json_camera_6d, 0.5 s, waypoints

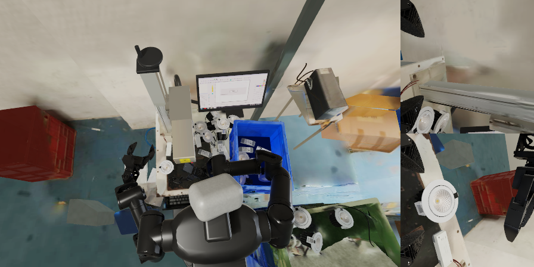R -168 216 1211, -77 -2 64, 31 -89 35, 92. L -328 53 1182, 16 -77 62, 99 13 -9, 92. Camera 1281, -2 -37 -93
{"right": {"position": [-0.168, 0.216, 1.211], "rotation": [-0.564, -0.462, -0.684, 0.307, -0.887, 0.345], "gripper": 0.092}, "left": {"position": [-0.328, 0.053, 1.182], "rotation": [0.012, -0.627, -0.779, 0.987, 0.134, -0.093], "gripper": 0.092}}

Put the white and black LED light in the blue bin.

{"right": {"position": [-0.220, 0.209, 1.234], "rotation": [-0.561, -0.461, -0.688, 0.307, -0.887, 0.345], "gripper": 0.092}, "left": {"position": [-0.328, 0.053, 1.182], "rotation": [0.012, -0.627, -0.779, 0.987, 0.134, -0.093], "gripper": 0.092}}
